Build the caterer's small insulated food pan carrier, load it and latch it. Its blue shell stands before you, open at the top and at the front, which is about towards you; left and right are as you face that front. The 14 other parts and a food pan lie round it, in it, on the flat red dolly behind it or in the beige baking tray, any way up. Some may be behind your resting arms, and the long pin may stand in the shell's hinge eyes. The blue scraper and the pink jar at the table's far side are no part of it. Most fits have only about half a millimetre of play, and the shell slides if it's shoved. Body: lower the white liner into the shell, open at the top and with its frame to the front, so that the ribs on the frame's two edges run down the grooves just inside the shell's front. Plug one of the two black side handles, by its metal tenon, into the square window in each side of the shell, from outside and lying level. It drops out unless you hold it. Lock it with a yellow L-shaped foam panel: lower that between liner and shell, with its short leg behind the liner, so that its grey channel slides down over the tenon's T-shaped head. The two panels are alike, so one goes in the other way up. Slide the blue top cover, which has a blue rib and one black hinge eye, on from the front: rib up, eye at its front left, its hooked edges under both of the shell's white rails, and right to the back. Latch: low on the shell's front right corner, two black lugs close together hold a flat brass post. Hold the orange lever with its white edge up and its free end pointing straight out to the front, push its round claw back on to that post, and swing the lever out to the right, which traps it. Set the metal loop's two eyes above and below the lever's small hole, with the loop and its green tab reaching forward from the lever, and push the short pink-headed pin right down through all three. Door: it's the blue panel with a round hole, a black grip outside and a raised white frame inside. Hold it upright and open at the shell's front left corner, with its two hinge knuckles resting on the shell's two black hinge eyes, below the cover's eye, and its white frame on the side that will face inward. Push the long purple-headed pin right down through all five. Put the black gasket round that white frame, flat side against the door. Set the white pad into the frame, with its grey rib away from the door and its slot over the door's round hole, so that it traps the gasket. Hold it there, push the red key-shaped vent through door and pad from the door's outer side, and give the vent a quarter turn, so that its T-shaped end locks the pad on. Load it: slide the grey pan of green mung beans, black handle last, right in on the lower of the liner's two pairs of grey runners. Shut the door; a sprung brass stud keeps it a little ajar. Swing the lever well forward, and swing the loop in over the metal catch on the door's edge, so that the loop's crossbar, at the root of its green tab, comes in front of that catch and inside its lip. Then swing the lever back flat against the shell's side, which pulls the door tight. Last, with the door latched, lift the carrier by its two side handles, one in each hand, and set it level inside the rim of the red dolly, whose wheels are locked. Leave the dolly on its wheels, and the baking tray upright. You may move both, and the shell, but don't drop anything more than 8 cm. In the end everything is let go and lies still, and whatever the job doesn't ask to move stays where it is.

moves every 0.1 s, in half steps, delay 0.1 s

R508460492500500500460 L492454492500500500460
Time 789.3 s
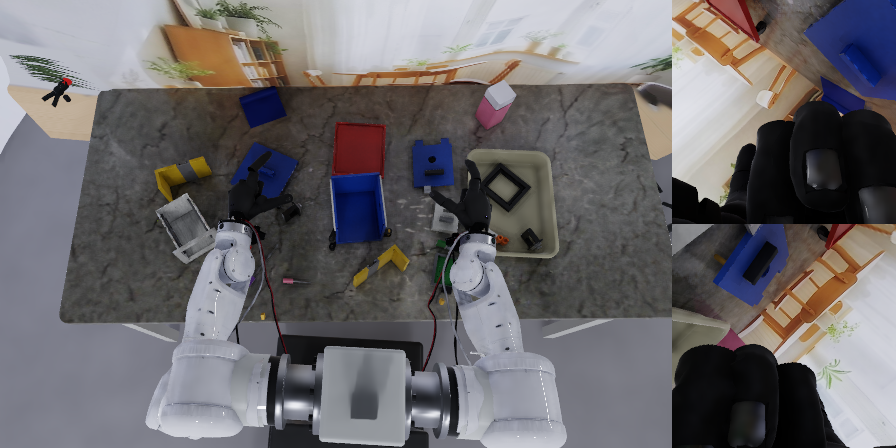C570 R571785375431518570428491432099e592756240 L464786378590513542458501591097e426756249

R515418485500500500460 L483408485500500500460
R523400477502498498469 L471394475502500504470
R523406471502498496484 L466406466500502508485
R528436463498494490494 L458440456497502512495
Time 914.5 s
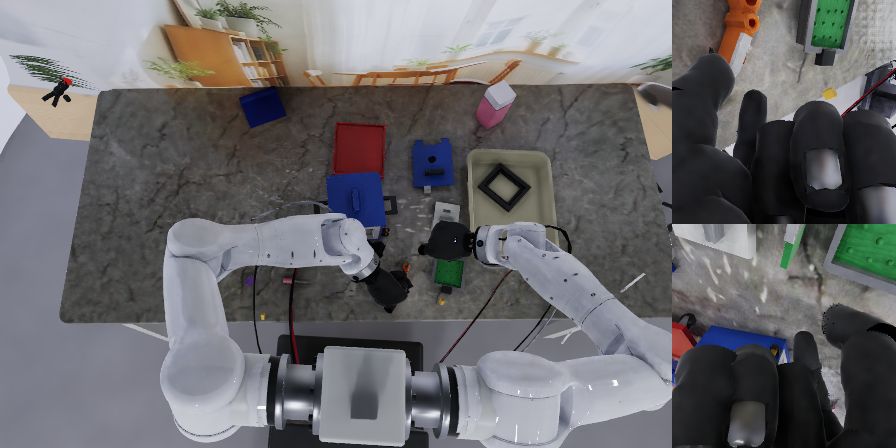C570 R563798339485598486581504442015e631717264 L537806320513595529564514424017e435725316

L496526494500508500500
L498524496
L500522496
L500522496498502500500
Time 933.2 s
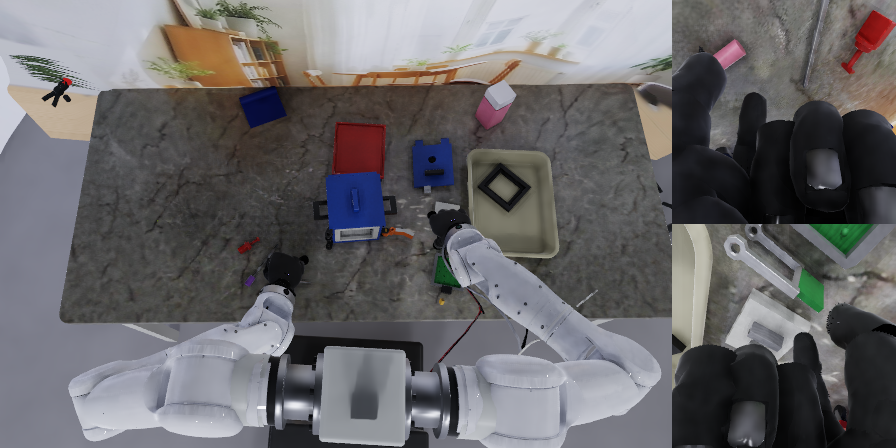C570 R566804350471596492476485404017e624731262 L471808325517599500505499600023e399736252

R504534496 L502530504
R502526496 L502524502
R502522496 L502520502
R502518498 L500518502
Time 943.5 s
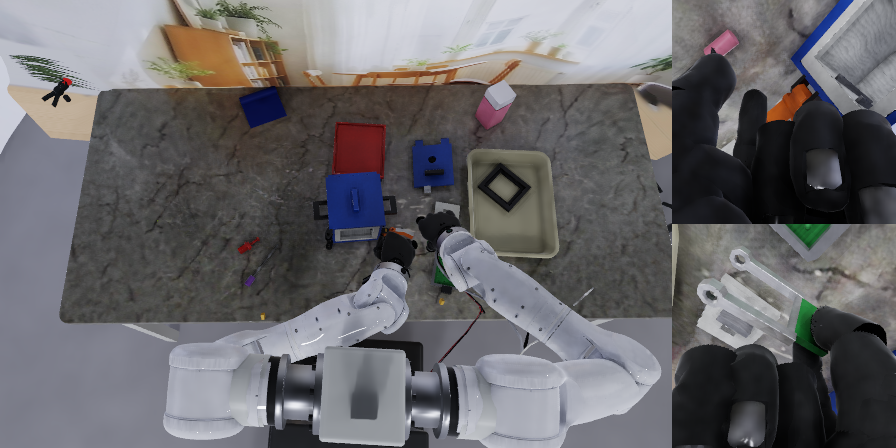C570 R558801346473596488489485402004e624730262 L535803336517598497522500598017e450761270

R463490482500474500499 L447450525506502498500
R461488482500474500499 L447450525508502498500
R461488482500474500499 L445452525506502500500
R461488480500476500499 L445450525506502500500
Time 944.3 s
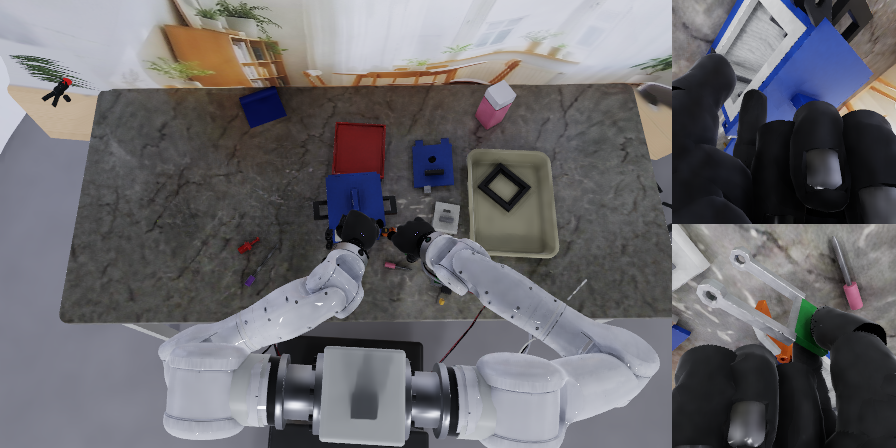C570 R543797338479596479526484405004e623730265 L514784344519598502525493597017e429755271

R459488482500474500499 L445448525506502500500
R461492482502474502499 L445450525506502498500
R459496480500474502499 L445448525508500498500e458478492
R461500480500476500499 L445450523508500500500e459476490
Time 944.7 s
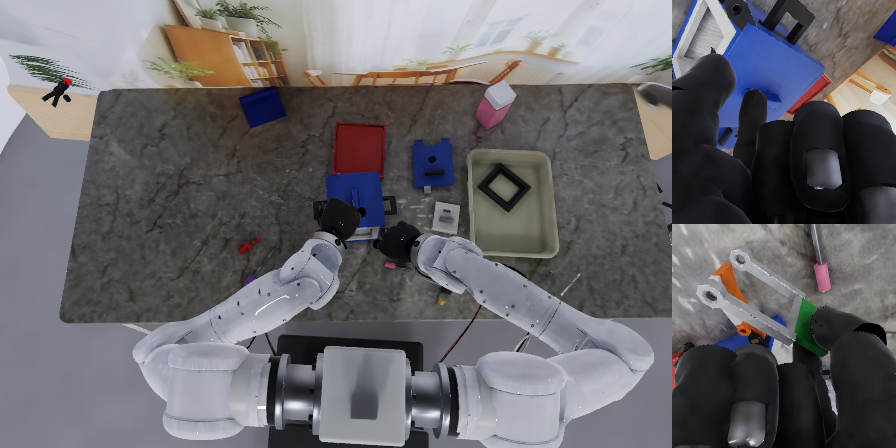C570 R535796334483595475543485411004e622731268 L503774348520598506526489596017e419751271

R463504484500476500499 L445452521506502500500
R463510482500474500499 L443452523506502500500
R463512484500476500499 L443450523506502500500
R453516478500470500499 L467470514
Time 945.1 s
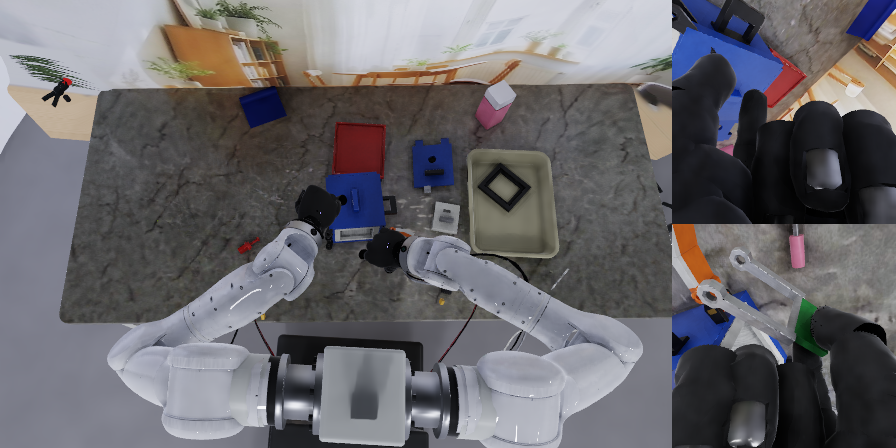C570 R527797330488596473559485421004e619733272 L492765352521597509528485595017e411745270

R447518475500464500499 L486488507
R443520473498462500499
R443522473500462500499
R465512486500480500499
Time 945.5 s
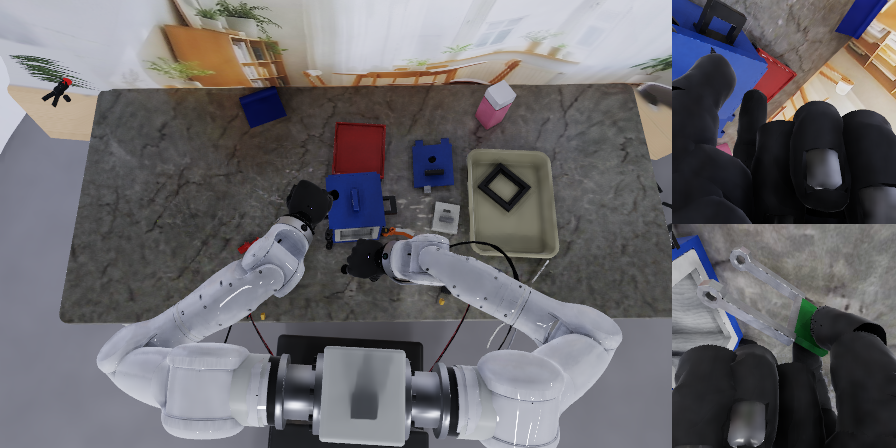C570 R516801324496595470578484439004e613737277 L489762353521597510528484595017e408743269

R471510485500482500499
R467514486500476500499
R463514482498478500499
R480508493500488500499
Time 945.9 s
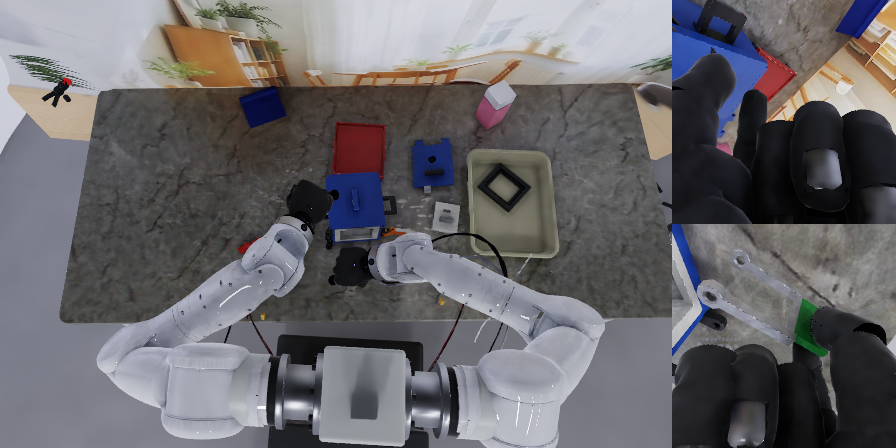C570 R509803321500595470587485452004e608739281 L489762353521597510528484595017e408743269

R484506493500490500499
R484506491500488498499
R482506491500488500499
R486506495500490500499
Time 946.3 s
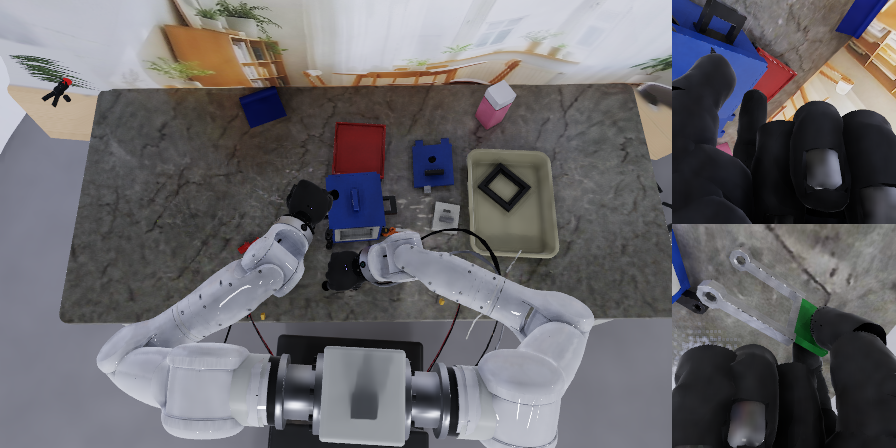C570 R505805319503595470590484460004e605740284 L489762353521597510528484595017e408743269

R488506495500492500499
R488504495500492500499
R488504493500492500499
R490504494500492500499
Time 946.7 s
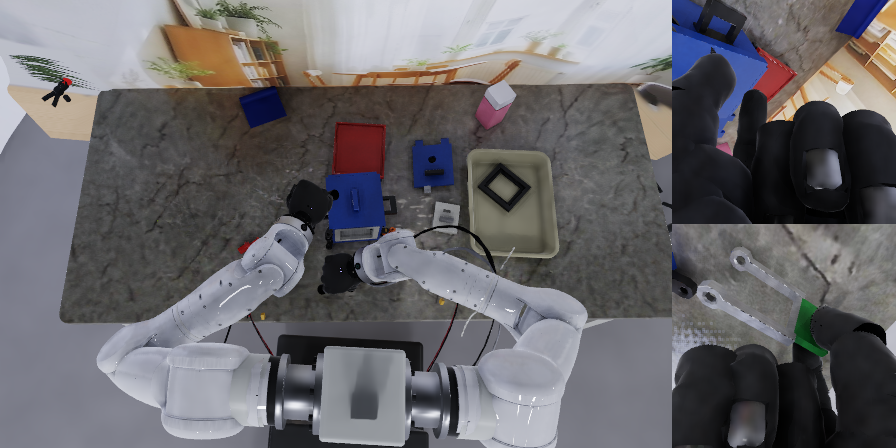C570 R503805318505595470593484466004e602741285 L489762353521597510528484595017e408743269

R494504496
hold
hold
hold
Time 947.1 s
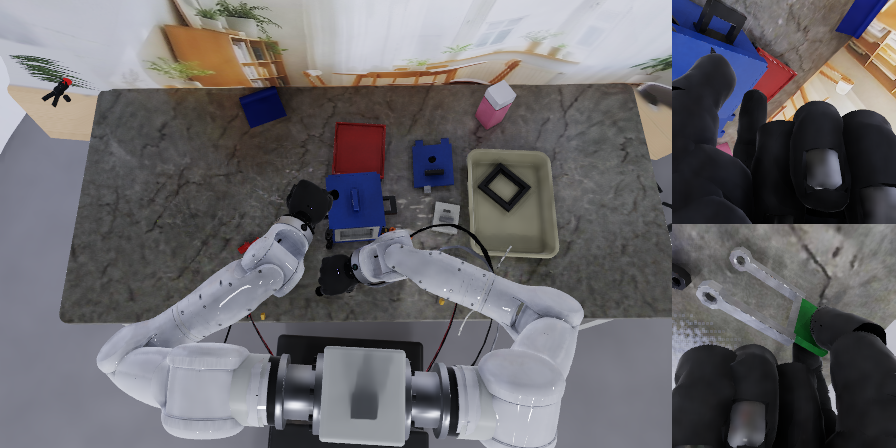C570 R502806317506595470594484468004e601741286 L489762353521597510528484595017e408743269

hold
R500512500502504504499
R500520500504508506499
R504526496502508506499
R504516494
R504514496500504502499
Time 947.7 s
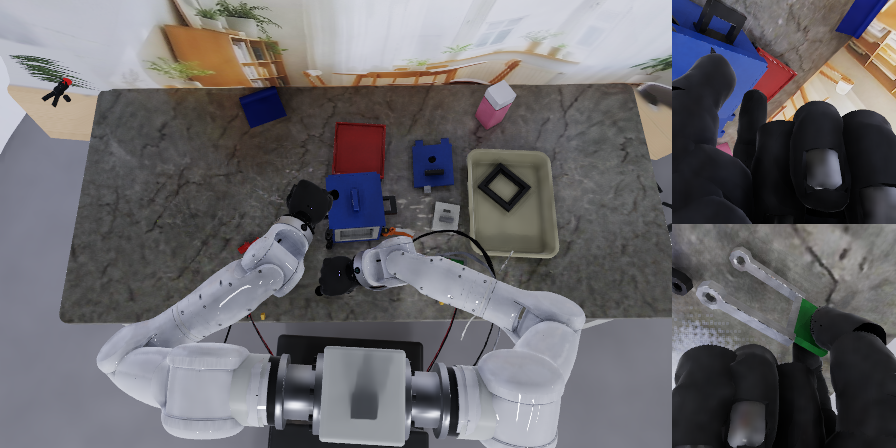C570 R501809318501596473593489464004e602742284 L489762353521597510528484595017e408743269

R502514498502506504499
R502518496502506506499
R504520496500506504499
R504516496500504502499
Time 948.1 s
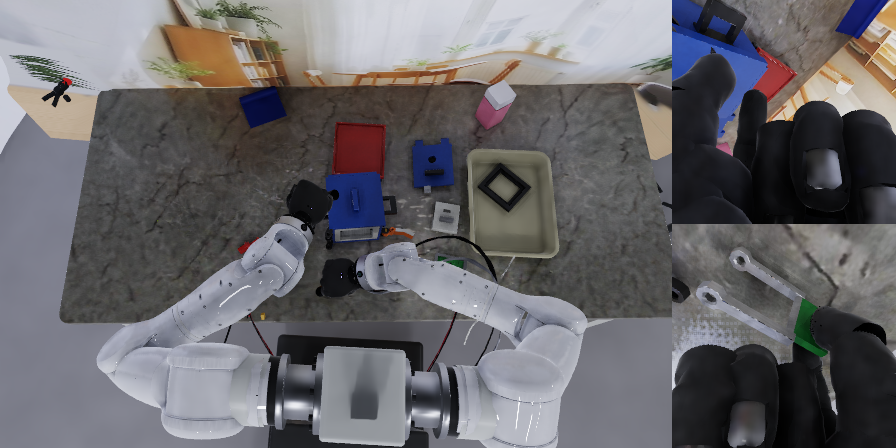C570 R501811318496597475592493461004e603743282 L489762353521597510528484595017e408743269

R502510498
R502504498
hold
hold
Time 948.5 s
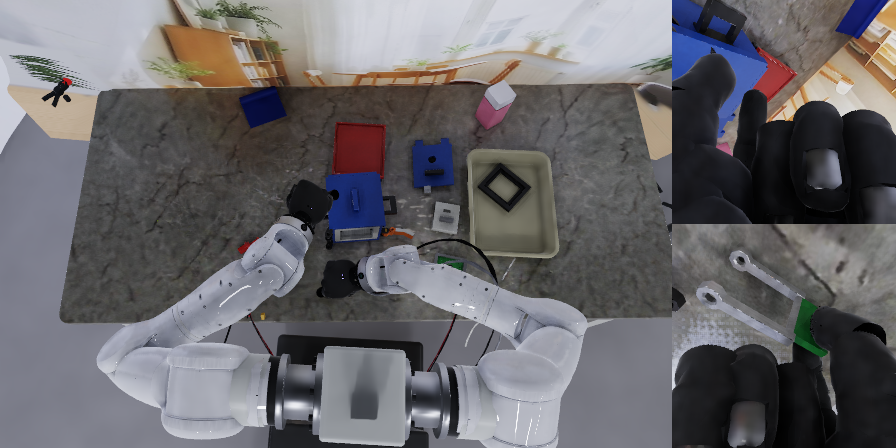C570 R502813318496597475591494460004e603743281 L489762353521597510528484595017e408743269

hold
R500502498500502500515
R500500498500502500515
R500500498500500500508
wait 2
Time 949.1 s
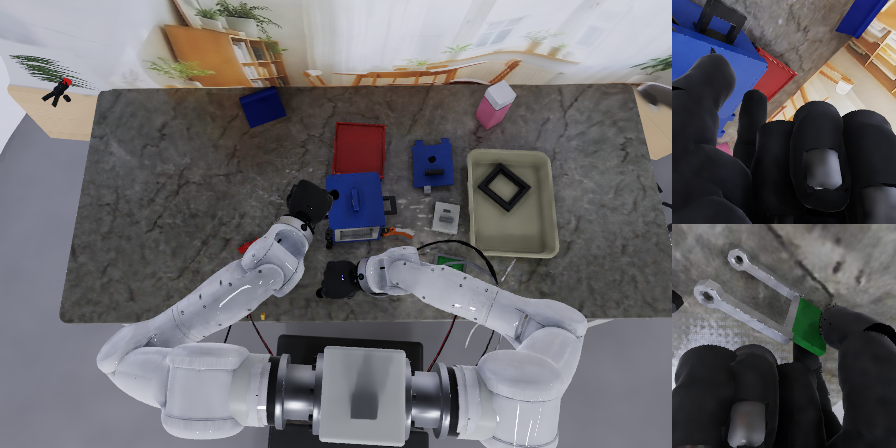C570 R502813317495597475591494459012e603743280 L489762353521597510528484595017e408743269

hold
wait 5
R500476502500500502513
R500452502500500502513
R500440504502500500507
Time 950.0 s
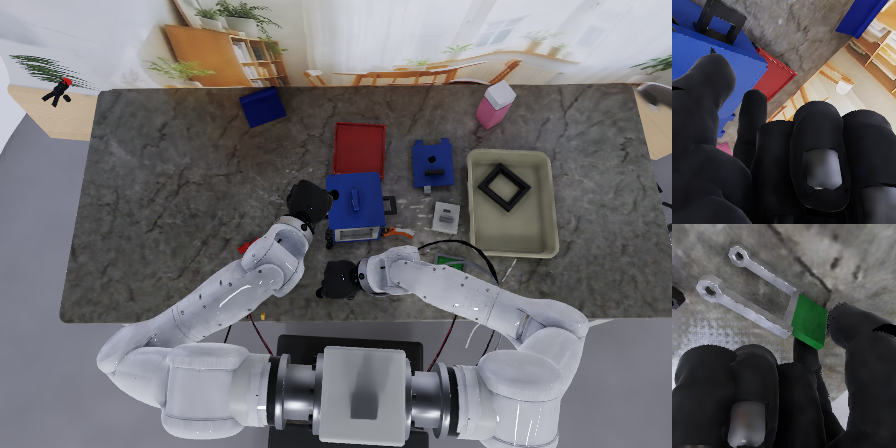C570 R502810317495597474591494459021e604743280 L489762353521597510528484595017e408743269

R498440504
R510462510504514496500
R525484517508530494500
R533496512506534492500
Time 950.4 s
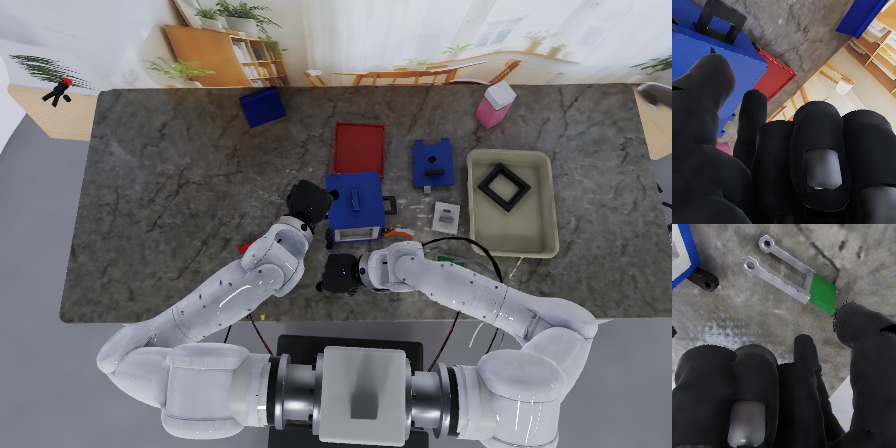C570 R503801319495597477587493452024e607741280 L489762353521597510528484595017e408743269

R531496511506534490500
R529492513508534490500
R529492511506534492500
R529494511506534492500
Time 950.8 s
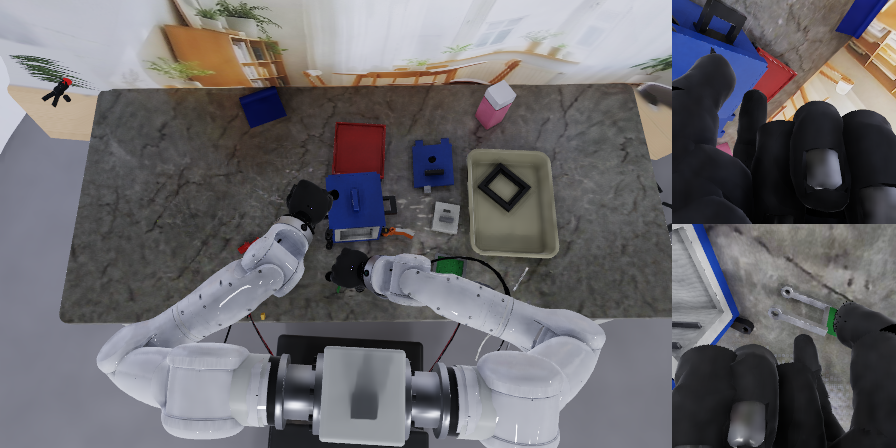C570 R510801323498599483571490431024e609742275 L489762353521597510528484595017e408743269

R529496511508534492500
R527498511506534492500
R527502511506534492500
R525504513506534492500
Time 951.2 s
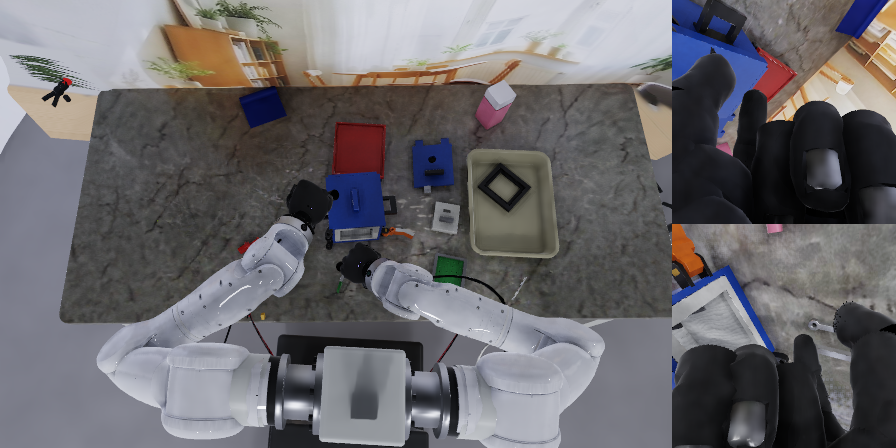C570 R517800326502599489550490414024e609743271 L489762353521597510528484595017e408743269

R524508509506534492500
R525512511506534492500
R526518509504534492500
R527520511506534490500
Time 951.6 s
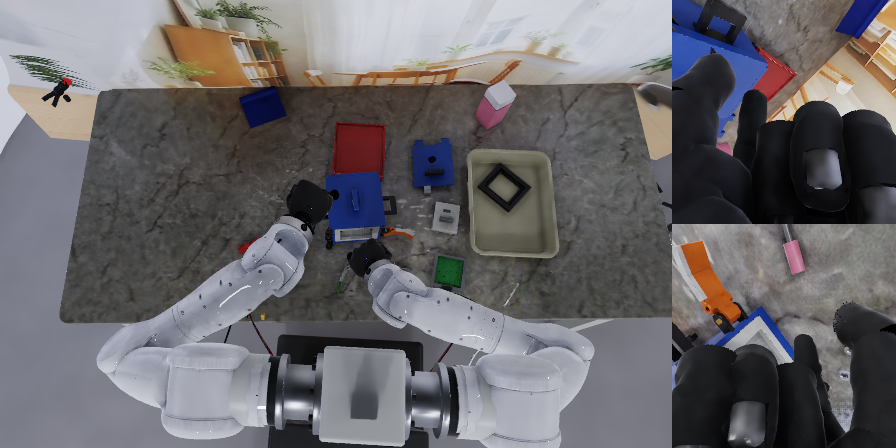C570 R524802330506600494525492404024e605747269 L489762353521597510528484595017e408743269

R527520511506534490500
R522520507504530492500
R518518507504526494500
R514514505502522496500
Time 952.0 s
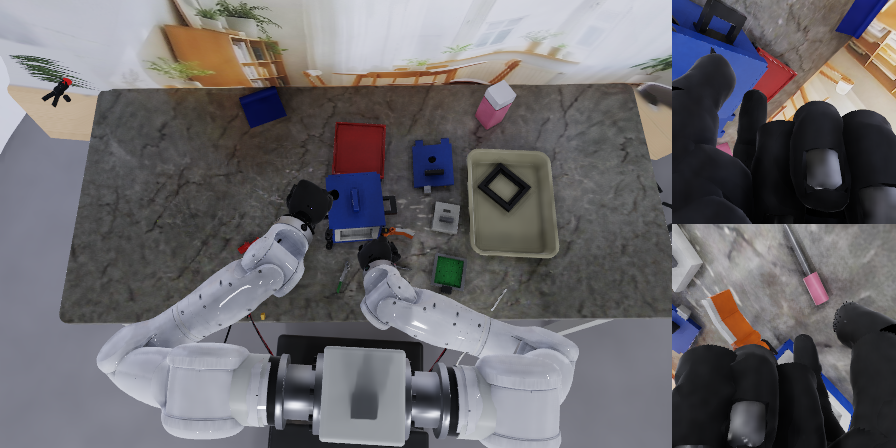C570 R530805333512599496501496400024e600750269 L489762353521597510528484595017e408743269

R506510502500512498500
R506506504502510498500
R510506506502512496500
R510508506502512496500
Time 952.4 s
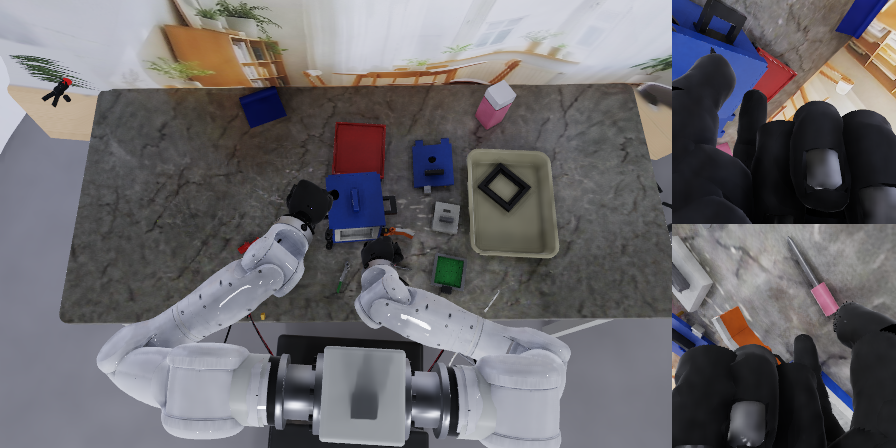C570 R532807334514599497491498400024e597752268 L489762353521597510528484595017e408743269

R510506506502514496500e481512489
R510508504502514496500e479514487
R506508502500510498500
R504506500
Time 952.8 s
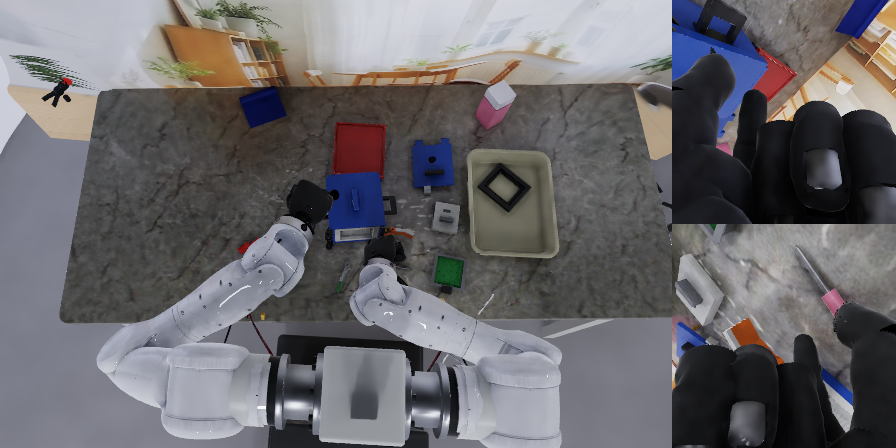C570 R534808335517599497482500402024e594754267 L489762353521597510528484595017e408743269

hold
hold
hold
R500516500500500500490
R498528500500498500490
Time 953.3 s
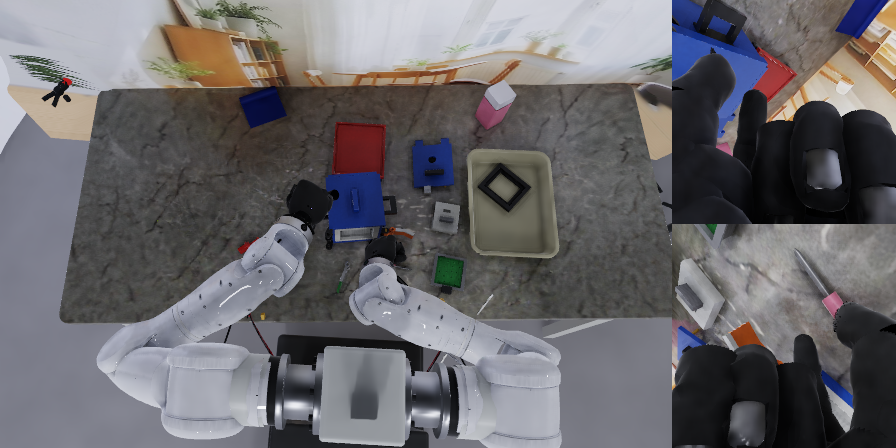C570 R534809336517599497481500402023e593754267 L489762353521597510528484595017e408743269

R500532496
R500526496
R500522496
R498518496500498500500
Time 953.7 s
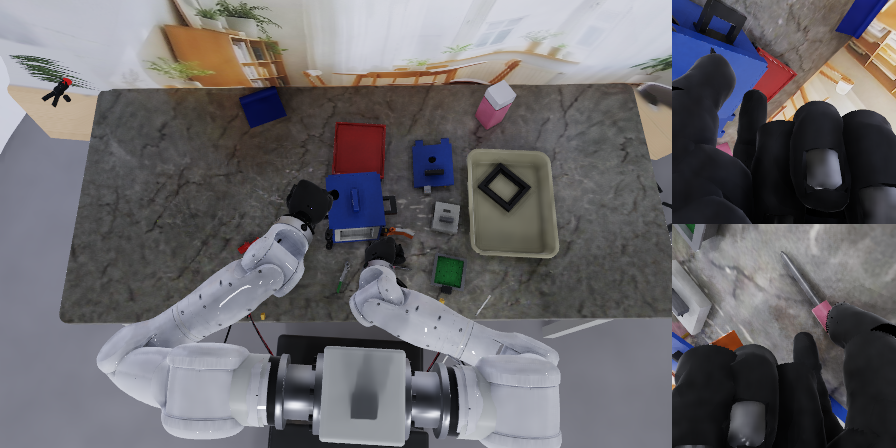C570 R534814336517598497481500402018e592755266 L489762353521597510528484595017e408743269

R498516496
R498516498
R498516498
R498514498
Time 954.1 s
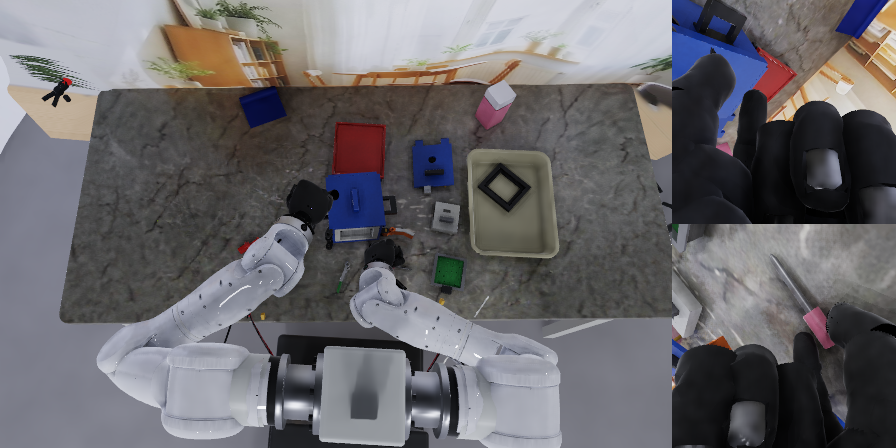C570 R534817336517598498482501402017e592755266 L489762353521597510528484595017e408743269

R498508496
R500508496
R500506496
R500506496
R502506496
R502506496
R500506496
R500506496
R502506496
R502506496
R500506496
R500506496
R502506496
R502506496498500500483
R500506496498500500483
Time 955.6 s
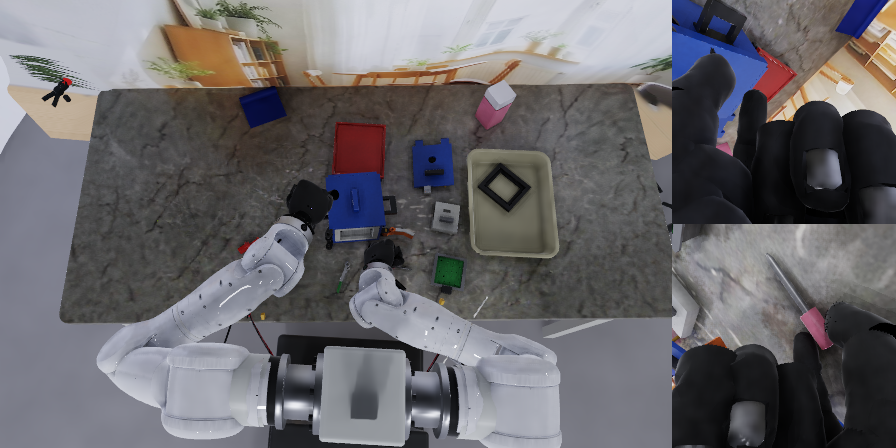C570 R534817336517599498482501402013e592755266 L489762353521597510528484595017e408743269

R502504498500500500495
R502504498500500500495
R502502498498500500495
R502502498
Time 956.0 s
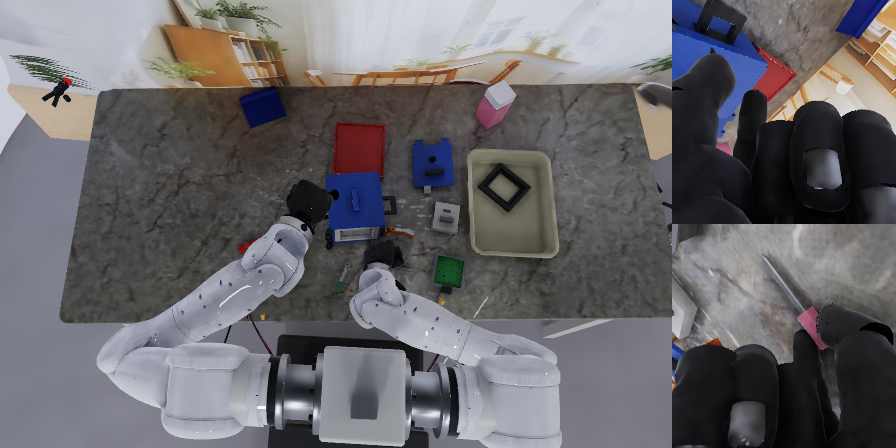C570 R534818336516599498482501402009e592755266 L489762353521597510528484595017e407743269

hold
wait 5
R502472498 L505514488506514504500
R504442500 L511530475512528509500
R498432510504498508495 L508544466511532513500
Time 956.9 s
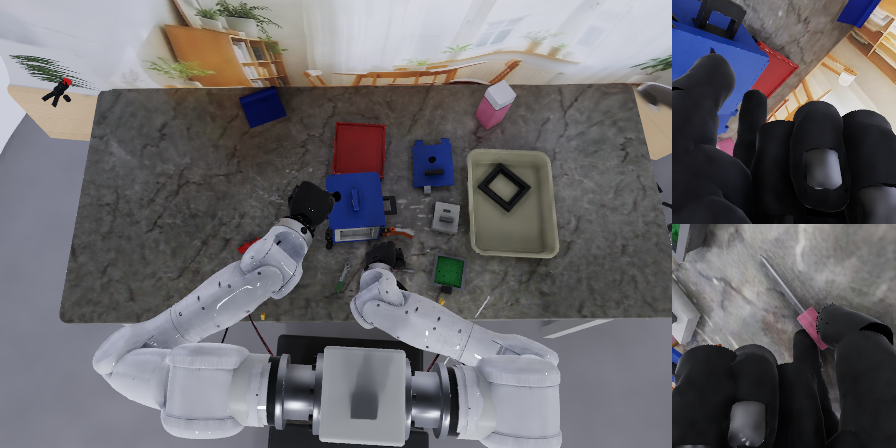C570 R535816334518598495482498402009e593755265 L490763352520597513535480592017e405741268

R499440514507496514495 L506544466511534513500
R507448512505496526495 L504542468511534513500
R511450512506496536495 L504544468511532513500
R521452513506496536495 L504542468513532513500
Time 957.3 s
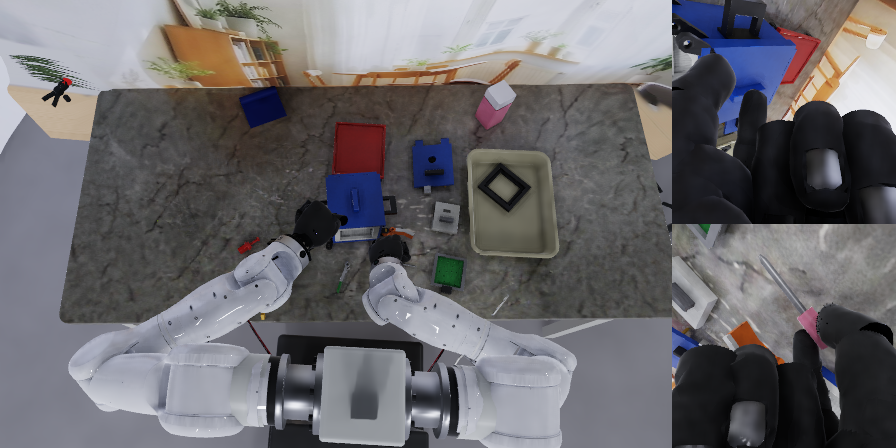C570 R535805335503600496485497401009e601751264 L492770346515597518558476578017e399734264

R521456513506496534495 L506544466511534513500
R521458513506496532495 L506542468511534513500
R521460511506496534495 L505540470511532512500
R521460513506496536495e544462454 L505540470511532512500
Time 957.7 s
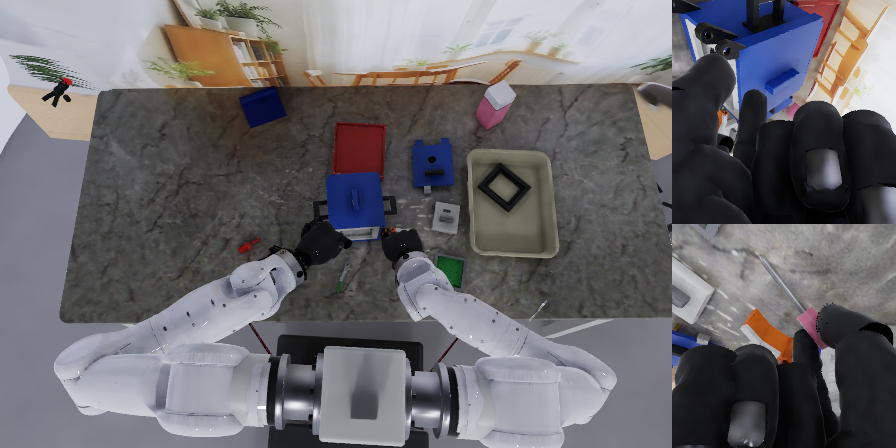C570 R538798336477597497489494401009e613743257 L494778339513596525578475558017e395729263

R523460513506496534495e540462456 L507540470513532513500
R525462515506498534495 L507540472513532513500
R525462517504498534495 L507538472513532511500
R525466521504498532495 L507538474513532511500
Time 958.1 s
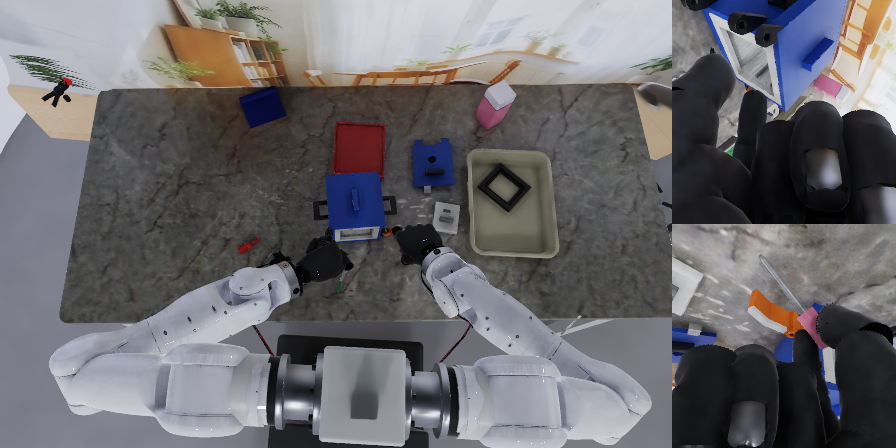C570 R541791338452587497494494400009e621736249 L497785333511594531591478535017e394727263

R525468525506498532495 L509538474513534511500
R523468529506496532495 L509536474513534511500
R524470531503496530495 L509536474513532513500
R524468537503498530495 L509536474513532511500
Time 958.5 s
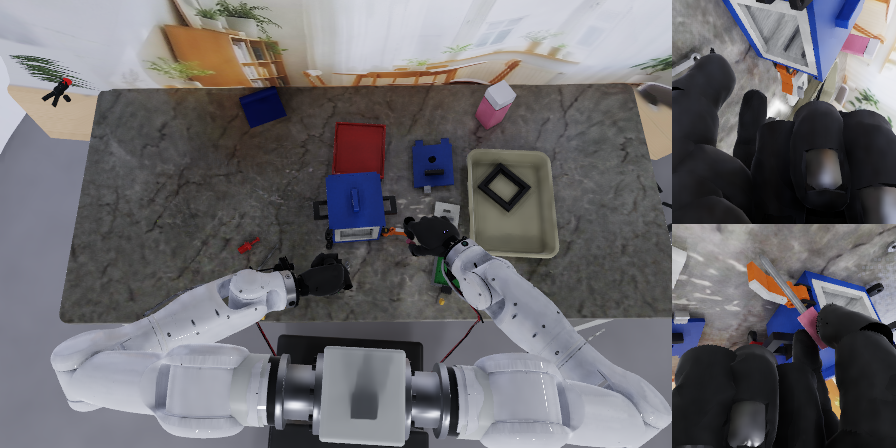C570 R545785342431573496499494400009e625731246 L498792327512592538598484509017e394728265

R522466539506498532495 L511536473513532511500
R522466539506498534495 L509536476513532511500
R522466539504498534495 L511534473513534511500
R515478527505500518495 L505520488508518506500
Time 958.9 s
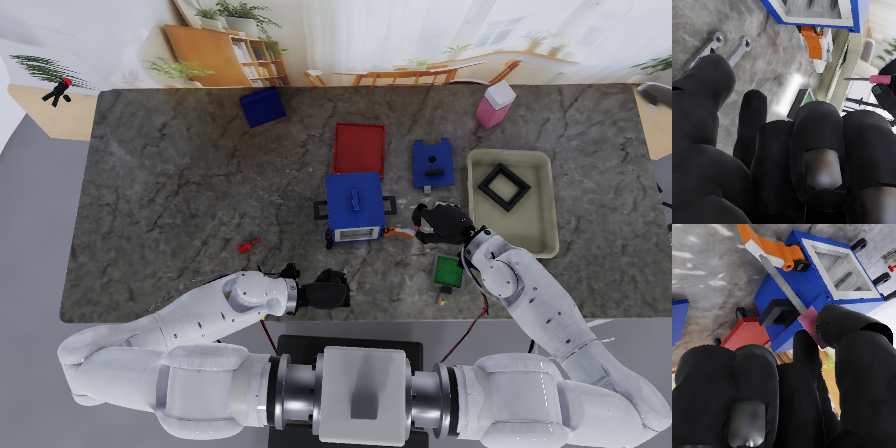C570 R549779348416553495503495400009e624731247 L500800321514589543598493483017e395729267

R511478525505500516495 L506516490506516504500
R507474522503496522495 L507520484508520508500
R513476527505498520495 L507520486508518508500
R507482520505500512495 L506512492504512504500
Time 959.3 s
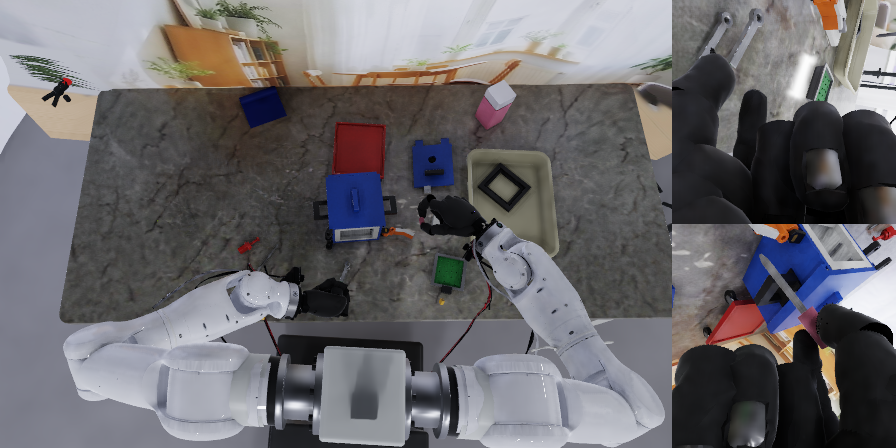C570 R551775352409541493506497400009e623733248 L501804317516587546595499469017e397730269

R505484516502500510495 L504504498
R503482514503498512495
R505484516503500512495
R503484516503500512495
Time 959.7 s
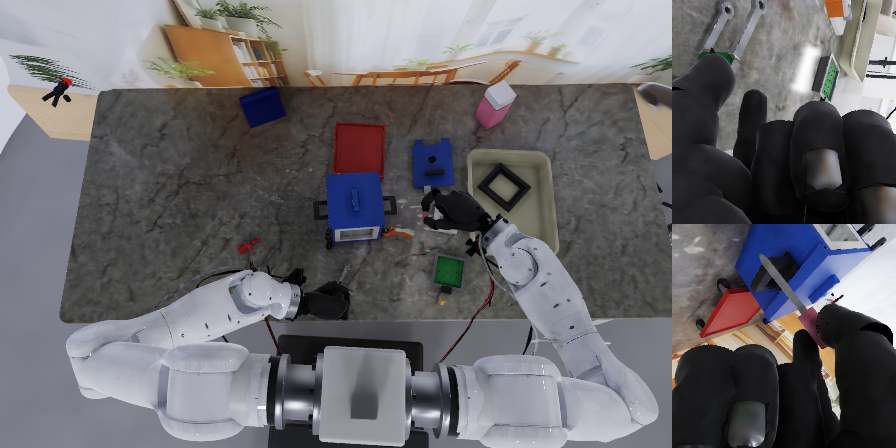C570 R553773354406533493506498400009e622735250 L502805317517587547594500466017e397731269

R503484514503498512495
R503486514503498512495
R500490508502500506495
R498494504
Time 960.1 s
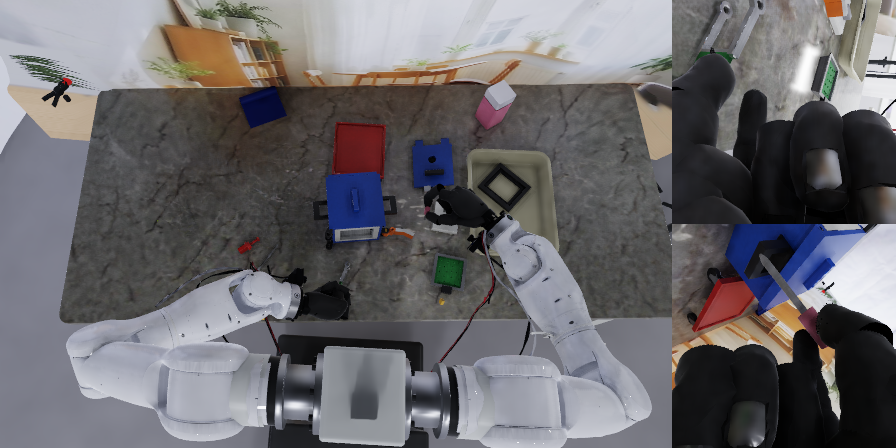C570 R554771356404526493507498400009e620736252 L502805317517587547594500465017e397731270

R496494502
R496494502
R496494502
R496494502
R496494502
R498496502
hold
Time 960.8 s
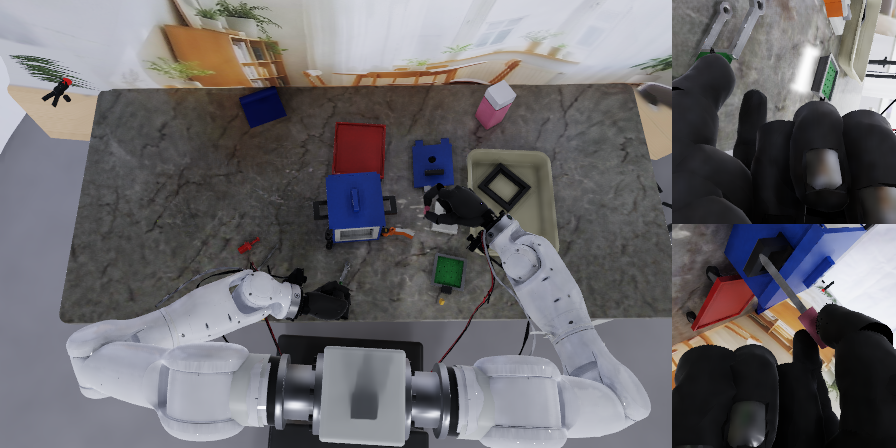C570 R553771356404525493507499400009e620737252 L502805317517587547594500465017e397731270

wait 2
L502514508500500498492
L505526514500500498492
L503522512
L502518506
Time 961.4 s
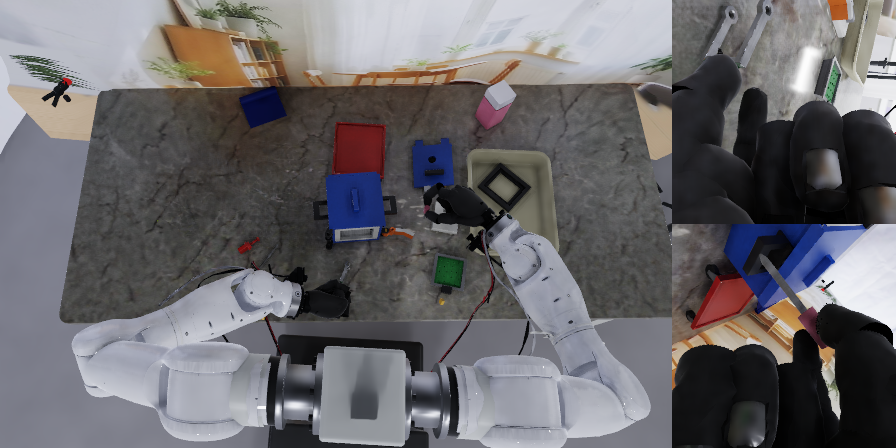C570 R553771357404525493507499400009e620737252 L503808318518587547594500466012e399733270

L502518504
L502518502
L500512502
L500510500
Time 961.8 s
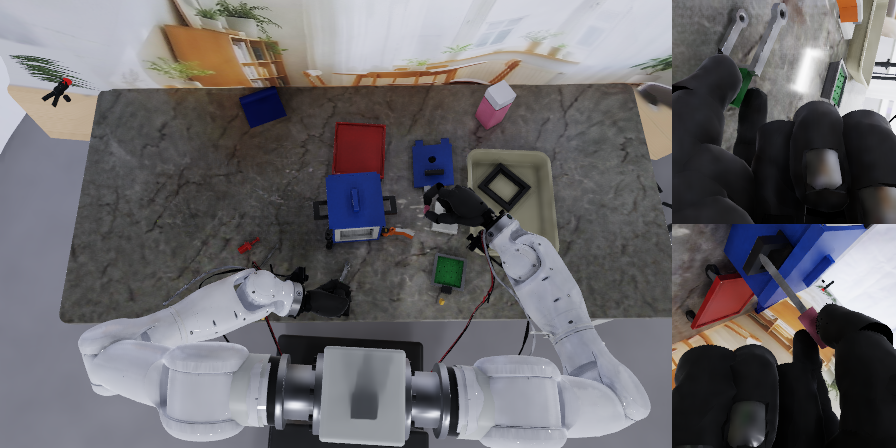C570 R553771357404525493507499400009e620737252 L503811319518587547594500466012e401735271

L500512498
L502514498
L500514498
L500508496
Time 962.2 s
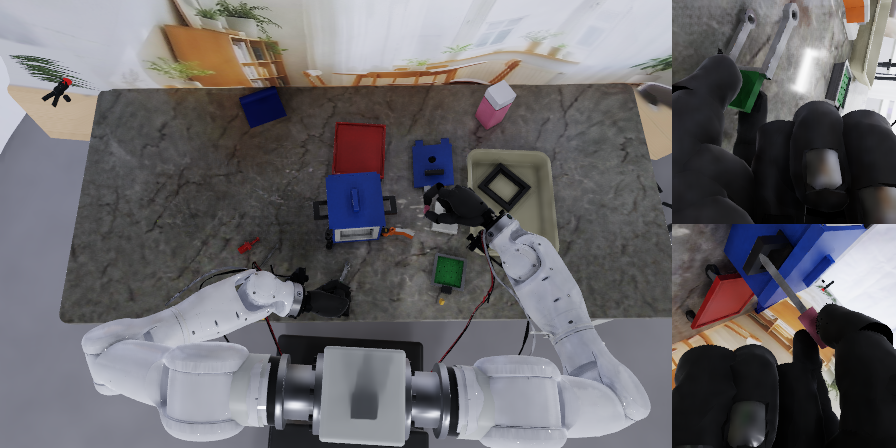C570 R553771357404525493507499400009e620737252 L503814320518586547594500466012e401736271

L500504496
L502502496
hold
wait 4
L500500500500500500489
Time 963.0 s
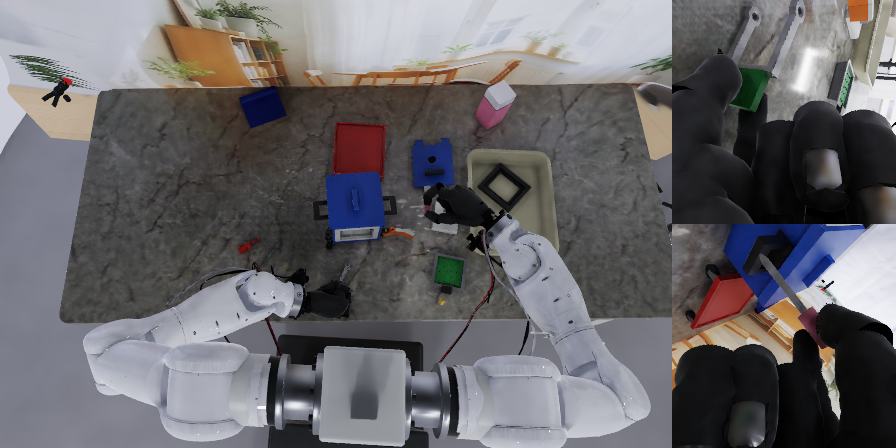C570 R553771357404525493507499400009e620737252 L503814319518587547594499466012e402736271

L500500500500500500489
hold
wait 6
R479520489 L500476500
R461538478 L498454502
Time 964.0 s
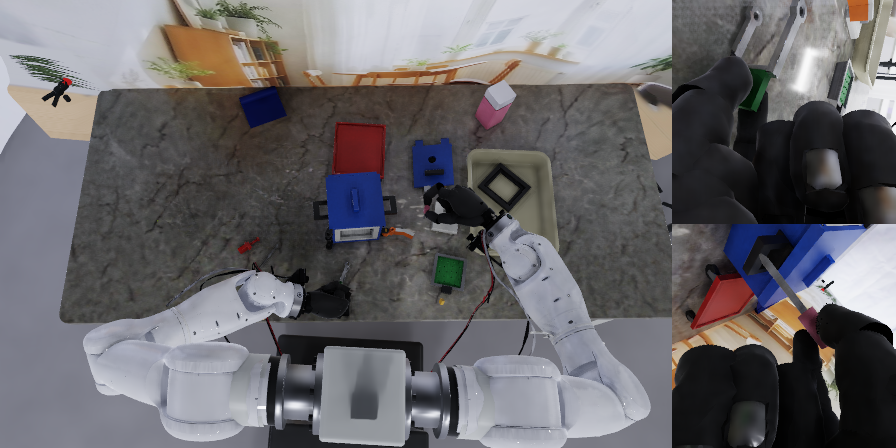C570 R553771357404526493507500400009e620737252 L503814319518587547594499465003e401736271

R459542474 L498454506
R459542476 L511462512502496500500
R455548474 L523464513502492500500
R461544476 L523468513502494498500
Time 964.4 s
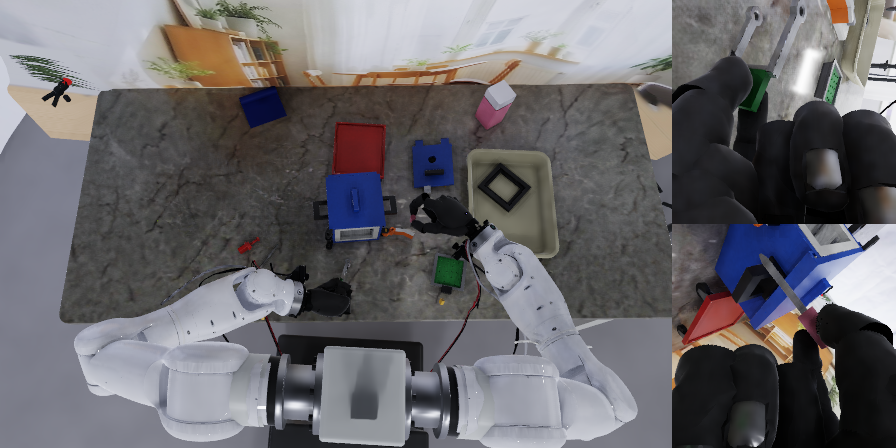C570 R545778353404526493507501400009e616741250 L504807319516587547594500467003e400734271

R481524487 L541486518500490498500
R498510496 L559502527500482500500
R502506498 L559502521500484498500
R500506498 L557506519500484498500
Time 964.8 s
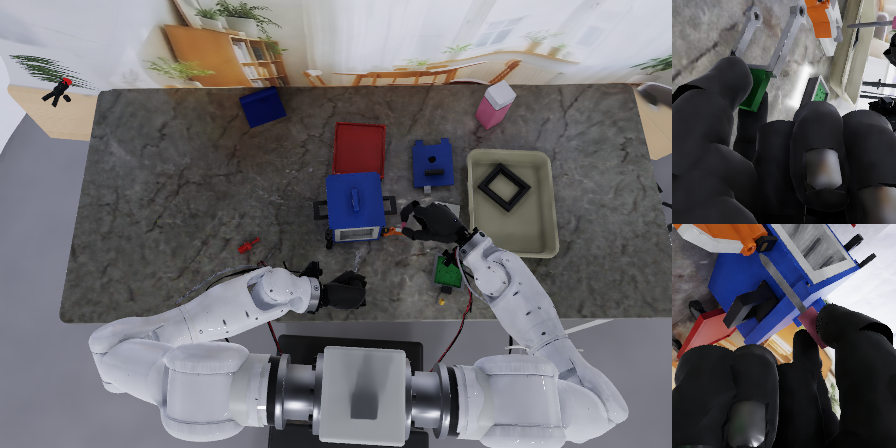C570 R541782351404525493507500400009e614743249 L513805323512586549597500476003e405739272

R500506498 L563510523498480500500
R500506498 L561508517498484500500
R500506498 L561506517500484498500
R500504498 L559508521500482500500
